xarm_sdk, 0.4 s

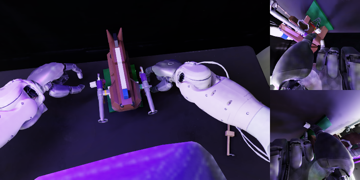R 544 -97 34, -2 38 -92, -100 -4 0, 26, tips -48 -74 194, -45 -111 199, -27 -77 97, -7 -80 92, 12 -87 82. L 529 146 145, 7 -63 -77, 99 10 0, 25, tips -47 74 189, -44 112 194, -27 81 96, -7 82 90, 12 88 79. Camera 173 13 798, 42 -6 -91, -13 -99 0
right.set_servo_cartesian([543.5, -96.7, 34.3, 180.0, 22.4, -87.5])
right.set_gripper_position(237)
right.move_thumb(-48.1, -74.1, 194.4)
right.move_index(-45.1, -111.0, 198.7)
right.move_middle(-27.4, -77.1, 97.1)
right.move_ring(-7.3, -79.7, 92.2)
right.move_little(11.9, -86.7, 81.8)
left.set_servo_cartesian([529.4, 145.5, 145.1, 179.7, 39.5, 95.7])
left.set_gripper_position(230)
left.move_thumb(-46.6, 74.2, 188.7)
left.move_index(-44.5, 112.5, 193.8)
left.move_middle(-26.7, 80.8, 96.2)
left.move_ring(-7.1, 82.0, 89.5)
left.move_little(12.1, 88.2, 79.0)

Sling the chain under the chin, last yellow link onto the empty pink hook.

right.set_servo_cartesian([542.6, -95.7, 28.4, 180.0, 22.8, -87.5])
right.set_gripper_position(253)
right.move_thumb(-47.7, -75.0, 194.2)
right.move_index(-45.1, -110.9, 198.7)
left.set_servo_cartesian([529.4, 145.6, 145.1, 179.8, 39.6, 95.6])
left.set_gripper_position(255)
left.move_thumb(-46.4, 74.8, 188.5)
left.move_index(-44.3, 111.9, 193.7)
left.move_middle(-26.6, 80.8, 96.3)
